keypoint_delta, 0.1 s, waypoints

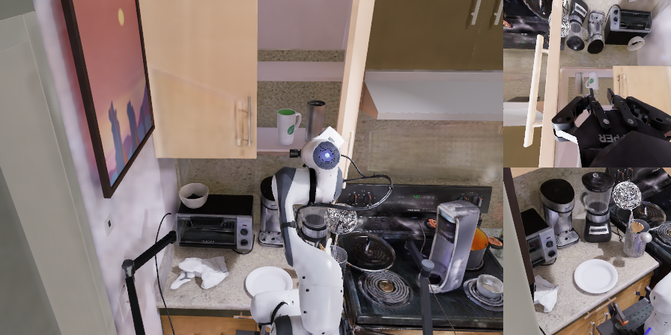R 189 610 1173, 0 45 89, -100 -1 1, 32. Camera 1397, 0 49 87, 100 0 0

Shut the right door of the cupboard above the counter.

R535509446461499507454500485
